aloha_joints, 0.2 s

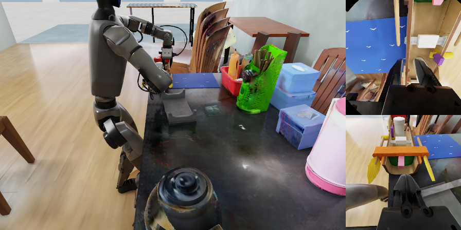R joints -44 -48 82 -26 47 12 -19, 189 40 74, 38 79 -48, 90 -44 -2, 0. L joints -80 63 -85 21 -2 0 -69, 307 206 100, 0 1 -100, -91 41 1, 26. Camera -124 -886 519, 33 78 -54, 92 -39 0
[-1.390, 1.091, -1.482, 0.363, -0.031, 0.001, -1.205, 0.32, -0.770, -0.843, 1.423, -0.448, 0.823, 0.215, -0.337, 0.00]

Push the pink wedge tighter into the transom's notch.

[-1.389, 1.088, -1.483, 0.365, -0.030, 0.004, -1.204, 0.32, -0.757, -0.837, 1.433, -0.464, 0.805, 0.214, -0.346, 0.00]
